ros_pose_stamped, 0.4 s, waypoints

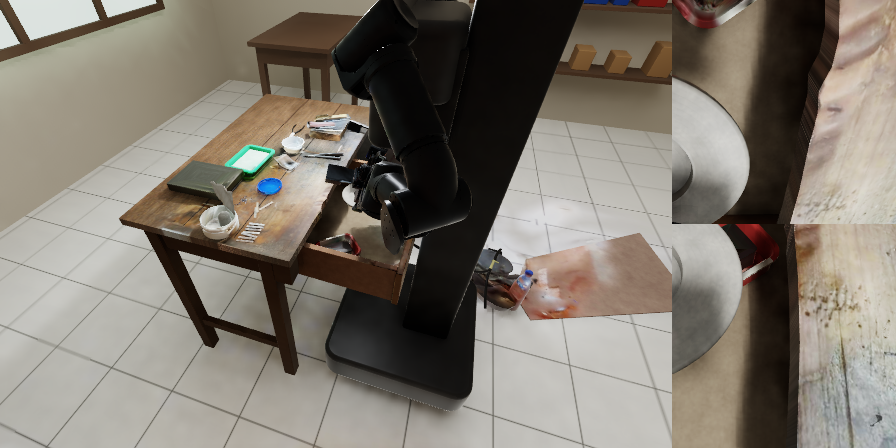R 77 -68 2, 29 41 -87, 7 -91 -40, 47. L 65 45 2, 34 -45 -82, 7 -86 50, 48. Camera -142 873 687, 24 -70 -68, -95 -32 -1
right_pose: {position: {x: 0.0770, y: -0.0676, z: 0.0021}, orientation: {x: -0.966, y: -0.003, z: -0.151, w: 0.209}}
right_gripper: {position: 0.0467}
left_pose: {position: {x: 0.0652, y: 0.0453, z: 0.0024}, orientation: {x: 0.952, y: 0.077, z: 0.159, w: 0.251}}
left_gripper: {position: 0.0475}

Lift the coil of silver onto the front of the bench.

right_pose: {position: {x: 0.1199, y: -0.0500, z: 0.0639}, orientation: {x: -0.963, y: 0.015, z: -0.151, w: 0.223}}
right_gripper: {position: 0.0447}
left_pose: {position: {x: 0.1167, y: 0.0451, z: 0.0654}, orientation: {x: 0.949, y: 0.061, z: 0.156, w: 0.267}}
left_gripper: {position: 0.0445}
